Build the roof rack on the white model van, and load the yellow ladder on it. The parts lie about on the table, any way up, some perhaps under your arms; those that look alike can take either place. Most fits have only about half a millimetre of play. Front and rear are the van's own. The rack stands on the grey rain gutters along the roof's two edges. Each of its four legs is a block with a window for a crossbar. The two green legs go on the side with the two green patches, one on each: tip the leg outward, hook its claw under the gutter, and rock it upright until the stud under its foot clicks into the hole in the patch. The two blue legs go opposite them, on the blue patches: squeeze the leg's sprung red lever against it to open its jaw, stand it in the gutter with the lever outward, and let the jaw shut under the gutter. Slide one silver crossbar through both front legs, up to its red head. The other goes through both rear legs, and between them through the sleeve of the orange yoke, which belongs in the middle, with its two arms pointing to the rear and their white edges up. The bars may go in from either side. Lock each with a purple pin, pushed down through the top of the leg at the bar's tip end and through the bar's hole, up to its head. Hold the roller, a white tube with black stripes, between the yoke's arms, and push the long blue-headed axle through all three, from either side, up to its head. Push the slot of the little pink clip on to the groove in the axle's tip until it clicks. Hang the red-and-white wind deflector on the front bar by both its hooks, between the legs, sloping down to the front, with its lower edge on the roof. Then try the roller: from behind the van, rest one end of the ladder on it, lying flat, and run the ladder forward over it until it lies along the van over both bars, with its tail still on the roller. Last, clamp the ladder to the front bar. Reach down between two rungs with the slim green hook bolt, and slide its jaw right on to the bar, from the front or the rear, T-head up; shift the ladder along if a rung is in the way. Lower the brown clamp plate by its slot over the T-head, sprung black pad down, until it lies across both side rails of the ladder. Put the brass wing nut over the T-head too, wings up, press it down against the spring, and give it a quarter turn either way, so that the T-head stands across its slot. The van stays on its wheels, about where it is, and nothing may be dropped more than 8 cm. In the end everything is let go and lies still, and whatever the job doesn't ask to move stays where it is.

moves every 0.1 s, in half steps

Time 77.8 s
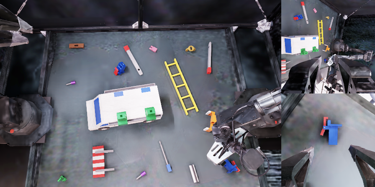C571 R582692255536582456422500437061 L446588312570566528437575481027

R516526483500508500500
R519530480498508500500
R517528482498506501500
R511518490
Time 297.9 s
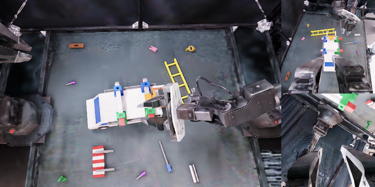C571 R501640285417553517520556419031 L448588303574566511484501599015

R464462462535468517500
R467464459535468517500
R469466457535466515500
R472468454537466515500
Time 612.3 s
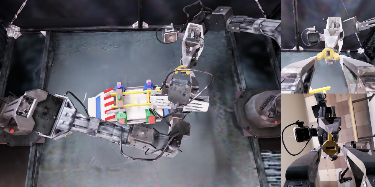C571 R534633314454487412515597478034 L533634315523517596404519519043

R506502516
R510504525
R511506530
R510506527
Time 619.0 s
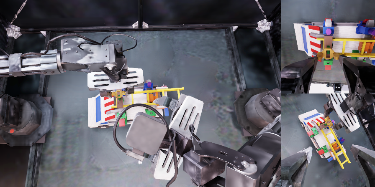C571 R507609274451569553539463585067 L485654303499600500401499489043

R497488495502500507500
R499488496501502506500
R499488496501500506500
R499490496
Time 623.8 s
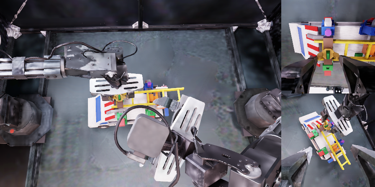C571 R506607274449568553539464584067 L485661302500600500401500489043

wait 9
L500504500
L500506500
L498506500
L500506500
L500504502501516502490
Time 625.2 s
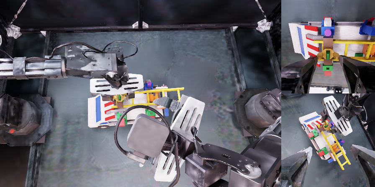C571 R506607274449568553539464584067 L485662302500600500400500492043

L498506500501534502490
L500504500501542502490
L500504500500544502490
L500506498500544502490
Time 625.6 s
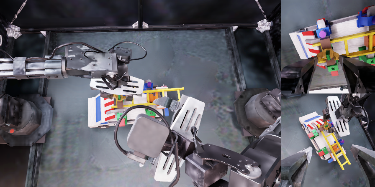C571 R506607274449568553539464584067 L485662302500600500402500518043

L500504498500544502490
L503502497500544502490
L501502496500544502490
L500502498501544502490
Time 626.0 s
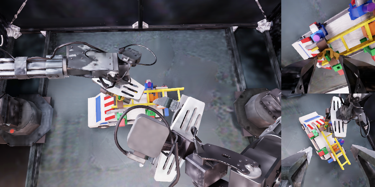C571 R506607274449568553539464584067 L485662303500600500410500544043

L501504496501544502490
L499502494500544502490
L500502492500544502490
L499502494501546504490
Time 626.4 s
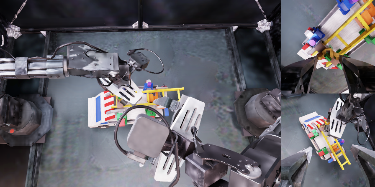C571 R506607274449568553539464584067 L485662303500600500424500565043

L500502492501546504490
L500504492500546502490
L500502492500546502490
L500502490500546502490
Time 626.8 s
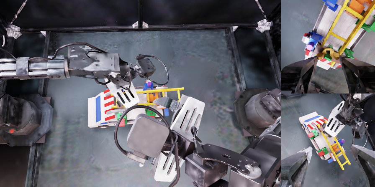C571 R506607274449568553539464584067 L485662304499600501449499586043

L500502492500546502490
L500502490501546502490
L500502492501546502490
L500500490500546502490
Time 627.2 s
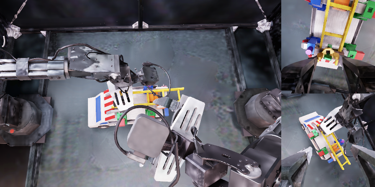C571 R506607274449568553539464584067 L485662304499600501475498597043

L500500492500546502490
L500500490500530502490
L500500492500512502490
L500500490
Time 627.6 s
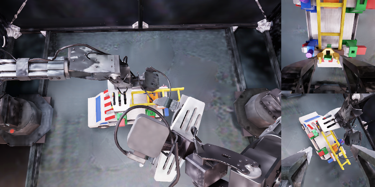C571 R506607274449568553539464584067 L485662304499600501490498599043

L500500490
L500500500500500500490
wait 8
L496500499
L494500499
L490502498
L490500498
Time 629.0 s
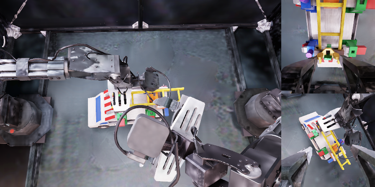C571 R506607274449568553539464584067 L485662304499600501490498599043

L490500498
L492498498
L492500498
L493500496
L492498498
L492500498
L492498498
L492500498
L492500498
L492498498
L492500498
L496500499
L498500500
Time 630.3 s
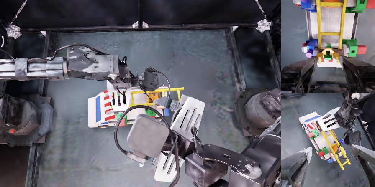C571 R506607274449568553539464584067 L485662304499600501490498599043

L498500500500502500514
L497500497500502500510
L498502500500500502508
L500496500
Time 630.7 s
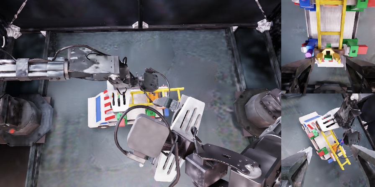C571 R506607274449568553539464584067 L484663304498600501491498600053

L500494498
L503492497
L502486499
L502476499
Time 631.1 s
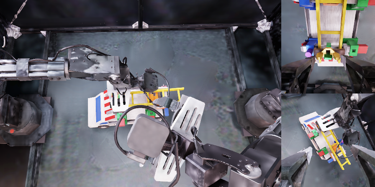C571 R506607274449568553539464584067 L484662304497600501491498600053

L502450499
L505422497
L503438497
L502462499
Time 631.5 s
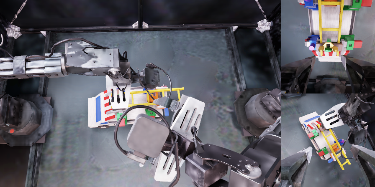C571 R506607274449568553539464584067 L484655304496600501490498600053

L502480499
L502484499
L502486499
L502484499
L502488499
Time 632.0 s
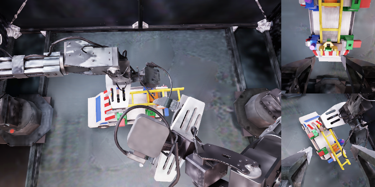C571 R506607274449568553539464584067 L484654304497600501490498600053

L500492500
L500494500
hold
hold
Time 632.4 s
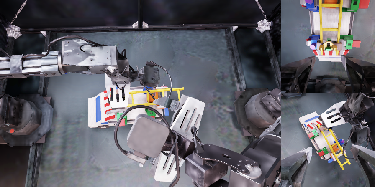C571 R506607274449568553539464584067 L485652304498600501490498600053

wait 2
L494476499501500496500
L488450497501502494500
L460430494502502482500
L436424492503500472500
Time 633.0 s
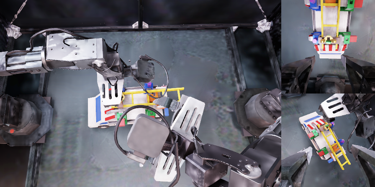C571 R506607274449568553539464584067 L481643304506600502490498600053

L416426490503500464500
L410438488503502464500
L408444490505502464500
L410448490505500464500
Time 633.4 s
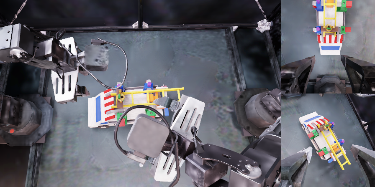C571 R506607274449568553539464584067 L465628302532595504490499599053

L412450489502500466500
L414450489502502466500
L416452490504500468500
L418454490504500468500
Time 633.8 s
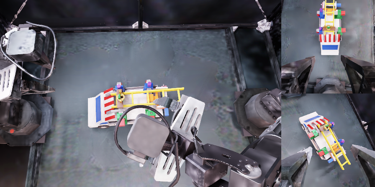C571 R506607274449568553539464584067 L447614300556583506490499599053

L452480492502502482500
L488506499
L512522501498500508500
L516524502500500510500
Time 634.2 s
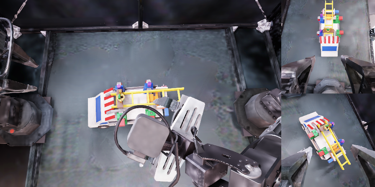C571 R506607274449568553539464584067 L441610299563578506490499600053

L518526502500500510500
L518526502500500510500
L514518503500500508500
L508512502
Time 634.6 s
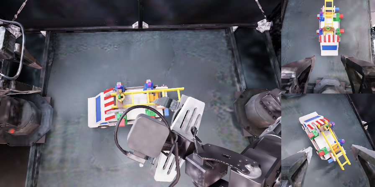C571 R506607274449568553539464584067 L443612299560580506491499600053

L504506501
hold
hold
hold
hold
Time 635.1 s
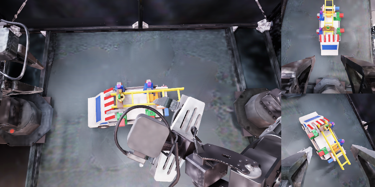C571 R506607274449568553539464584067 L444613299559580506491499600053

R496512507494506501471
R494522515485514501471
R489536526477522503483
R484544539470528503500
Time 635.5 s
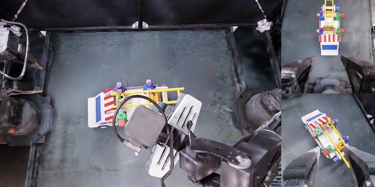C571 R505611275452572550547473584038 L444613300559580506490499600053

R484548541468528503500
R484548541467528502500
R486548540467528502500
R487548538467528502500
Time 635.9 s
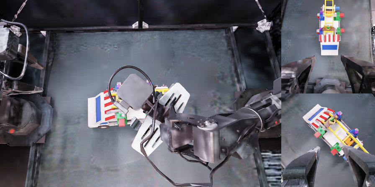C571 R502618281457579544561489579038 L444613300559580506490499600053

R487548538466528504500
R487548536464528504500
R485548537464528504500
R487546536467526502500
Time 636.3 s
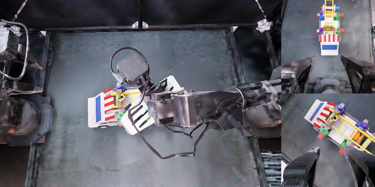C571 R499627288462587532575509566038 L444613300559580506490499600053

R487546538467528502500
R485548535466528504500
R487548538466528504500
R487546538464528504500
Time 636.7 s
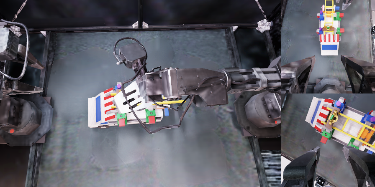C571 R496636294464591520585523548038 L444613300559580506490499600053

R487548536464528504500
R487548536464528504500
R485546535466528504500
R488542534467526502500
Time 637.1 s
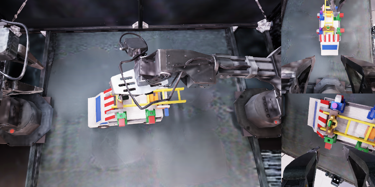C571 R493643300464593507590533527038 L444613300559580506490499600053

R492530523477518503500
R494532515484512500500
R492534508488508499500
R492534506490506500500
